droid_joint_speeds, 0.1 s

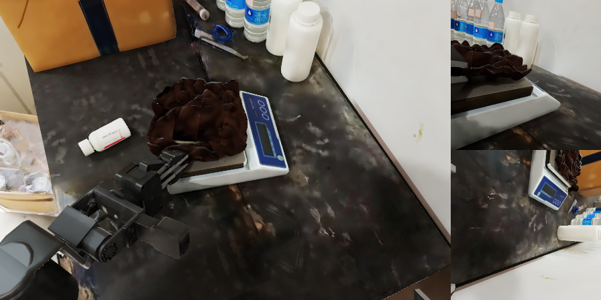R joints 54 -8 -41 -159 -23 48 31, 260 -330 134, 79 21 -57, 26 -97 1, 107. L joints -21 45 -46 -114 -36 13 -19, 498 55 109, 72 -60 -35, -41 4 -91, 10. Camera 154 0 742, 49 -4 -87, -9 -100 0

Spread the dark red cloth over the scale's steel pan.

[0.00, 0.00, 0.00, 0.00, 0.00, 0.00, 0.00, 0.00, 0.00, 0.00, 0.00, -0.01, 0.00, 0.01, -0.01, 1.00]
